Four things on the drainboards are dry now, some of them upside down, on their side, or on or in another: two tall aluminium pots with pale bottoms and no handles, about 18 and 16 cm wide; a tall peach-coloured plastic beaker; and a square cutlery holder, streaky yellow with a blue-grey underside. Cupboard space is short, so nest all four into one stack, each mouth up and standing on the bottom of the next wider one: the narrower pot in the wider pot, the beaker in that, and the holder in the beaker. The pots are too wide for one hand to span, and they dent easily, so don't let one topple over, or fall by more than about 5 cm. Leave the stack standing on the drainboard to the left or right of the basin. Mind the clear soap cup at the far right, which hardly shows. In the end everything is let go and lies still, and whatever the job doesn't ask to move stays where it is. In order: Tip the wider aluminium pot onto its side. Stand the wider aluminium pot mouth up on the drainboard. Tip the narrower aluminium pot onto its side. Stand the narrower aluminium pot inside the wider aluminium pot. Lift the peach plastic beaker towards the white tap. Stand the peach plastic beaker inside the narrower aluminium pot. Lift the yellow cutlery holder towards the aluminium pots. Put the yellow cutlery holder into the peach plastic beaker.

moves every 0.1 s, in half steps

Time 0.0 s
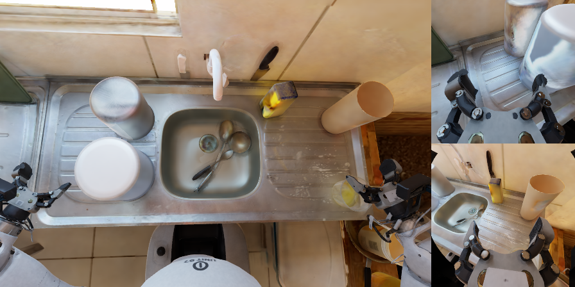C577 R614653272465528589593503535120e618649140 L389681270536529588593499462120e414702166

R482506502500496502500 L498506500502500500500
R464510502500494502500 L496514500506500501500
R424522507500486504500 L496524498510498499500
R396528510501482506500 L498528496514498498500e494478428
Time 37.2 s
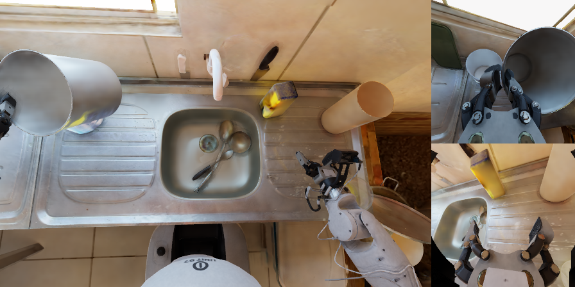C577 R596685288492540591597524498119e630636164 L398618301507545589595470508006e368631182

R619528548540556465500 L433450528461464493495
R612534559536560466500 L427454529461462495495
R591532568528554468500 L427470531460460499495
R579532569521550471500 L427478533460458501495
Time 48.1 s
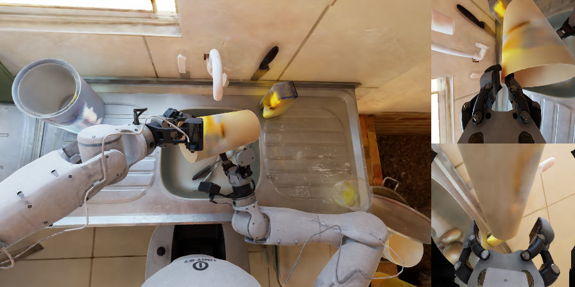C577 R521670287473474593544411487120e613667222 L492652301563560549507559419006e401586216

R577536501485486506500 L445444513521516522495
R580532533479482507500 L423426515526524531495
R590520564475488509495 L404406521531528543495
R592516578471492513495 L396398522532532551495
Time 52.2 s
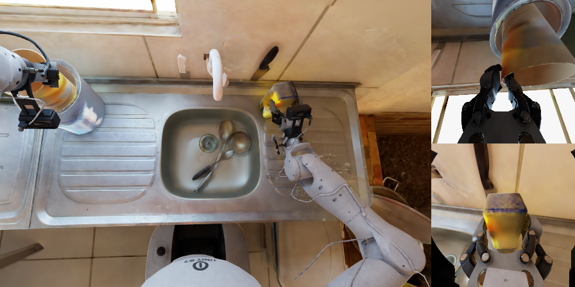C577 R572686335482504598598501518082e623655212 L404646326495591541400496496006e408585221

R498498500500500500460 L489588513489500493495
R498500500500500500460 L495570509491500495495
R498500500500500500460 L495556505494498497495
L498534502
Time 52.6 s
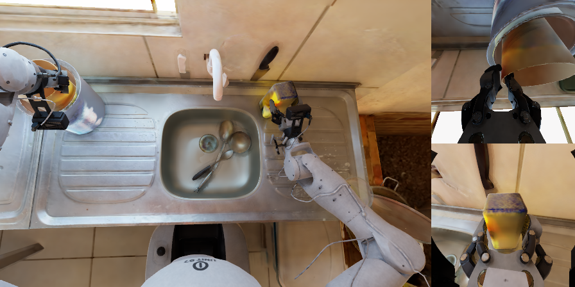C577 R572686335482505598598501518082e623655212 L403659327497593536400499496006e407590226

L498522500
L500510500
L500508498
L500506498
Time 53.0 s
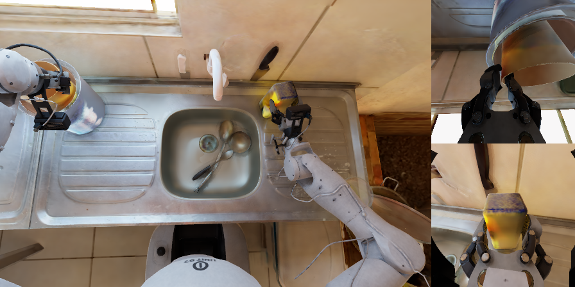C577 R572686335482505598598501518082e623655212 L402660327498593536400499496006e407591226

L500506498
hold
hold
hold
hold
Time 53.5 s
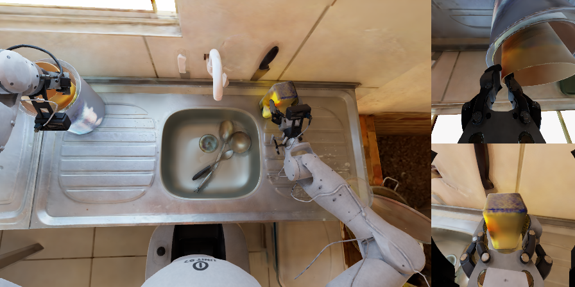C577 R572686335482505598598501518082e623655212 L402661327498593536400499496006e407591226

R500486500 L500500500500500500514
R500474498 L500500500500500500510
R489452489493498511490 L500498500500500500518
R477440479486494520490 L500496500500500500511
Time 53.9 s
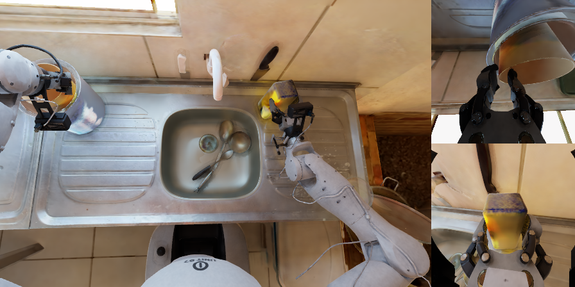C577 R569681334481509598598507519082e624653211 L403661327498593536400499496022e407591226

R445432460476488535490 L500478500500500500508
R423440445465484548490 L500462500
R395448434460482557490 L513438490507508493500
R385458431457482560490 L524426479511516487500
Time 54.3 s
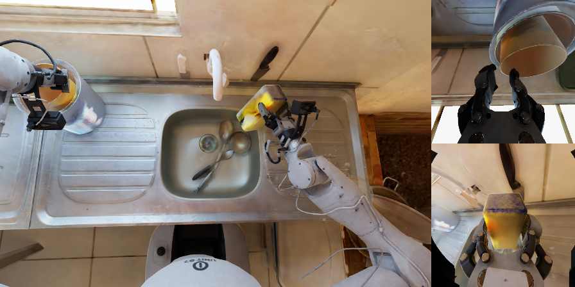C577 R552672322464525590585548521082e626650208 L404653326502593538400502499026e405589222

R375470434453482560490 L541426457519526474507
R372474443451482560490 L559432439524534463507
R369478451449484558490 L573438423529538454505
R374480457446488557490 L581440420533542452500
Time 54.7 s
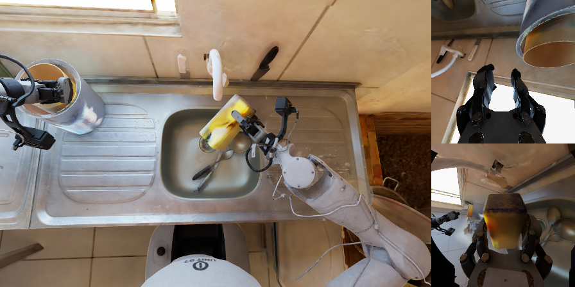C577 R525669310441536572554584502082e622652216 L416640313537579549407527526033e390589205

R373478467444494555490e455516566 L580448424531540456500
R374480475442496551490e446518571 L573452435530534460500
R373474483439500549490 L555466455523524471500
R372472489437506548490 L537478473514516480500
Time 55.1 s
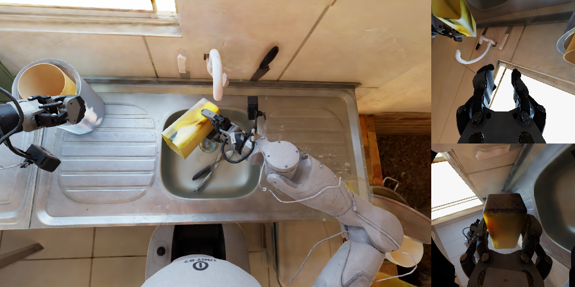C577 R502666305427539557523592468082e612656228 L428632303563559551423540549033e378599192

R367470500437514546490 L519488488507508491500
R364468508439518544490 L505494495
R373468517448520536490
R386472526455522529490
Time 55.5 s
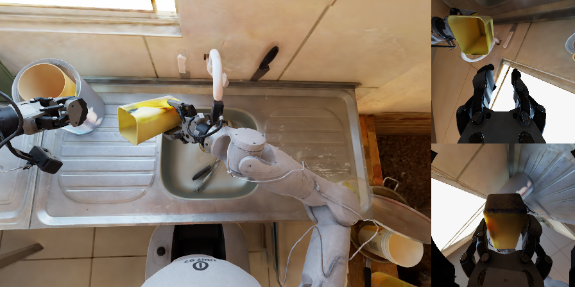C577 R474660305422538549491571430082e590662243 L430631301567555550426542553034e377601191

R418480524470518520490
R444484519483512510490e442488523
R478494515493506505490e475486511
R493498507
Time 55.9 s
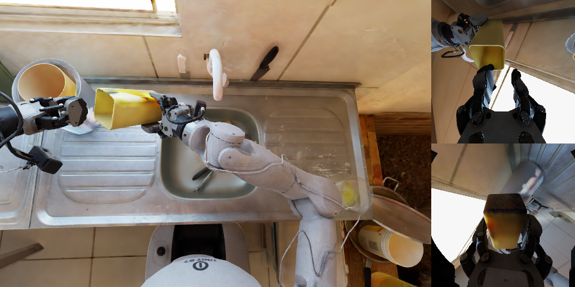C577 R461656308422538550478558422082e577661248 L430631301567554550426542553034e377601191

R502504504
R504502504
R504502504
R502502504
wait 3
L504506504500504500500
L509512509
